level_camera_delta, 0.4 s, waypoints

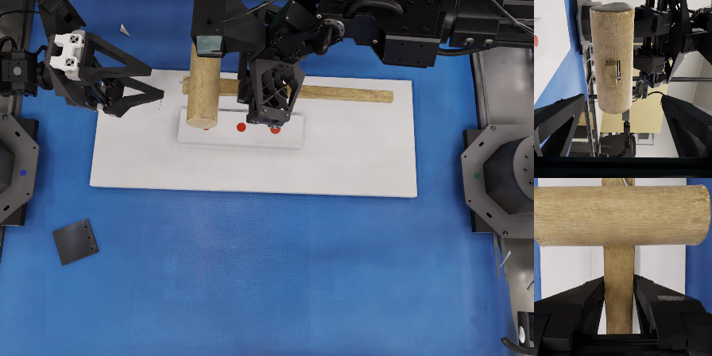R -16 507 236, -46 89 1, 3 0 100, 20. L -149 490 235, 100 0 -5, 0 -100 0, 66. Camera 666, 4 98 20, 100 -4 0

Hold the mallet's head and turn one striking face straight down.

R497481500501501505480 L519504503500499501500
